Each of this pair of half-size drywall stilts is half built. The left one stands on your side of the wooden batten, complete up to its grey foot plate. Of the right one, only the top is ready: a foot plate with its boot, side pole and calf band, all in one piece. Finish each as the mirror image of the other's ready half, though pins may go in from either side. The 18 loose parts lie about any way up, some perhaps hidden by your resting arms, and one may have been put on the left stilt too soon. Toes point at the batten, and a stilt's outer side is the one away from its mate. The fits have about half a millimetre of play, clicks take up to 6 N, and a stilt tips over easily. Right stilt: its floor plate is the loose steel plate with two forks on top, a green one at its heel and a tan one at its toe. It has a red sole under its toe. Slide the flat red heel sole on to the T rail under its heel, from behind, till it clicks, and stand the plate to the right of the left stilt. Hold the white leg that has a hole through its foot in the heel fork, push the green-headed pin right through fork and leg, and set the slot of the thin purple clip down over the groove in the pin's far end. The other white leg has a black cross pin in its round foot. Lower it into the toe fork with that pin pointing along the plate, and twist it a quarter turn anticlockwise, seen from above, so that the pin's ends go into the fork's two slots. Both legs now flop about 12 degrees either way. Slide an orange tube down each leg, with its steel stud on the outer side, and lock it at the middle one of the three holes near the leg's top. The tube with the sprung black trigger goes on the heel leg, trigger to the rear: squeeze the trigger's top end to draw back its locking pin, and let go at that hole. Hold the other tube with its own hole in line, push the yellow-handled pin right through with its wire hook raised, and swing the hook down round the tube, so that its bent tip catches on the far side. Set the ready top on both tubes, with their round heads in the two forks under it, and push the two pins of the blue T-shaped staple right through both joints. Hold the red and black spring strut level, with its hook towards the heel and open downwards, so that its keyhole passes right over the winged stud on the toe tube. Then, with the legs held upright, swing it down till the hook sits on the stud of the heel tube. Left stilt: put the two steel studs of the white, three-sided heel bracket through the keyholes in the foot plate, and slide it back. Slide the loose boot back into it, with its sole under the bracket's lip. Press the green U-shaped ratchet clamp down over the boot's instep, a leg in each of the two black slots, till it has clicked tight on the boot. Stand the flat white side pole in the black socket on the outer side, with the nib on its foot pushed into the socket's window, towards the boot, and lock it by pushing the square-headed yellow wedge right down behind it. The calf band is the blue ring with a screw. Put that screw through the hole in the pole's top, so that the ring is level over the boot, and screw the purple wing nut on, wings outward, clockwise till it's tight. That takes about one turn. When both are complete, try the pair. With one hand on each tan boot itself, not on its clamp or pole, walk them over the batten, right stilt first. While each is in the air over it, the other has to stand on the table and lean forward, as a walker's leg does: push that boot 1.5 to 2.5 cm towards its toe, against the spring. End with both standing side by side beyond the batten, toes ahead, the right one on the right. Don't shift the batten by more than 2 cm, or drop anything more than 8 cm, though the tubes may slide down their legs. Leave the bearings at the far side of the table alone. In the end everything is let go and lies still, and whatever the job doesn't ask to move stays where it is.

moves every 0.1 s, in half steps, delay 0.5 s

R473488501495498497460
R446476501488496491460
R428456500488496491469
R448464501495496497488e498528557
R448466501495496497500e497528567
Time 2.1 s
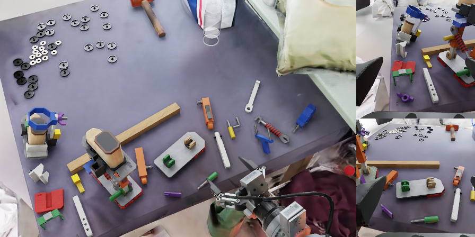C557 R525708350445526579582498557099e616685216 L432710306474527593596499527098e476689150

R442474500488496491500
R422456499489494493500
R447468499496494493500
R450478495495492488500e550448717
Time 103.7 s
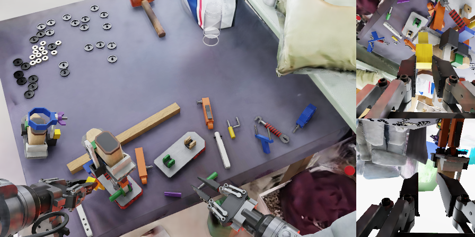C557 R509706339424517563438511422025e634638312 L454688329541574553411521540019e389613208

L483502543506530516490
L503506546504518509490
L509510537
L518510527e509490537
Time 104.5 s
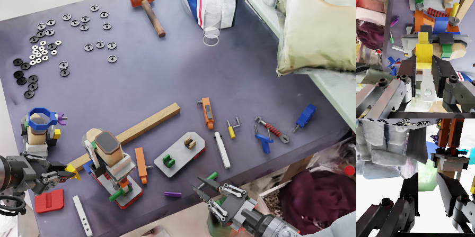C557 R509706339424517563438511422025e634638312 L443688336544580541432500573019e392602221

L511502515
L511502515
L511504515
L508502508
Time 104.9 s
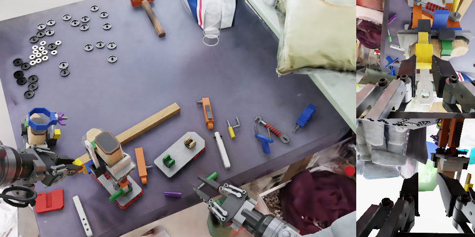C557 R509706339424517563438511422025e634638312 L446689340544580541432500573019e393601226

L503500503e504490507
Le505490505
hold
hold
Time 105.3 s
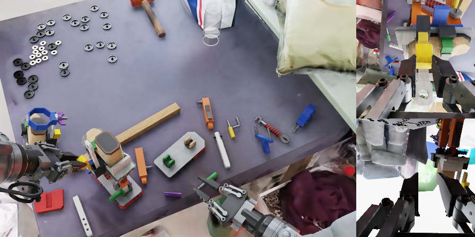C557 R509706339424517563438511422025e634638312 L448690342544580541432500573019e394601229

hold
hold
hold
hold
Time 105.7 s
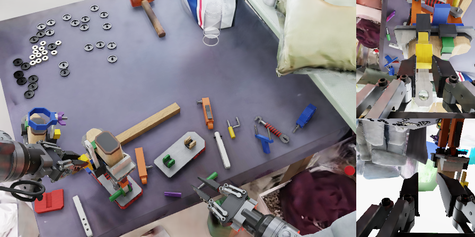C557 R509706339424517563438511422025e634638312 L448690343544580541432500573019e394600231

L505502503
L508504508
L510506509
L505504505
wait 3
L500504500
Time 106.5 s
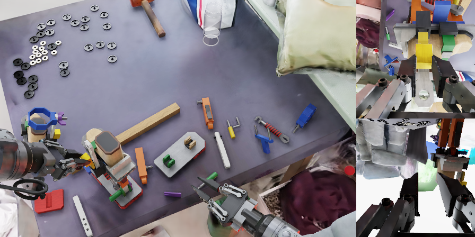C557 R509706339424517563438511422025e634638312 L449690344544580541432500573019e395600232

L500508500
L500512500
L500512500
L500512500
L498514500
L499510498
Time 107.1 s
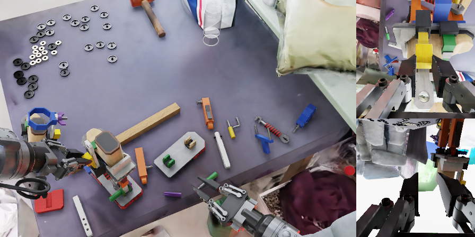C557 R509706339424517563438511422025e634638312 L450691344544580541432500573020e395600232

L499504498
hold
hold
L500508498
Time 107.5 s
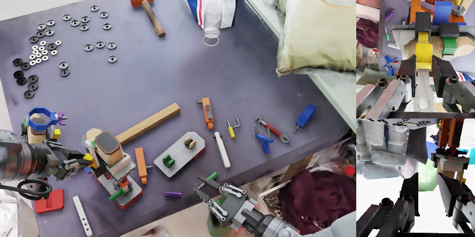C557 R509706339424517563438511422025e634638312 L450693345544580541432500573020e395601233

L500514500
L500512500
L500512498
L498514500
L498512500
L498510500
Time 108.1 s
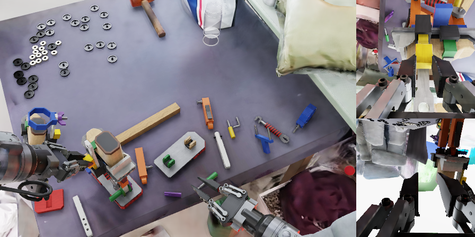C557 R509706339424517563438511422025e634638312 L450694345544580541432500573020e395602233

L498514500
L500512500
L500512500
L498514500
